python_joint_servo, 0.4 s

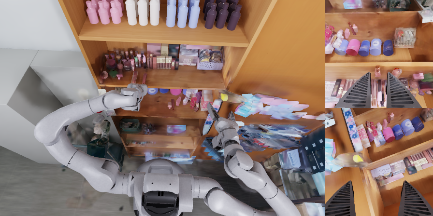R joints -142 -65 134 -157 -4 19 71, 368 -283 491, 93 -3 -36, 15 94 32, 119. L joints -66 62 103 -131 14 -20 -78, 544 143 422, 74 -2 -67, 2 100 0, 39. Camera -119 4 1270, 52 1 -85, 4 -100 2
right.servo_j([-2.479, -1.140, 2.336, -2.736, -0.062, 0.332, 1.248])
right.gripper.move(0.119)
left.servo_j([-1.154, 1.083, 1.800, -2.290, 0.250, -0.354, -1.358])
left.gripper.move(0.039)

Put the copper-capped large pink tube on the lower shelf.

left.servo_j([-1.139, 1.074, 1.810, -2.283, 0.277, -0.348, -1.341])
left.gripper.move(0.041)
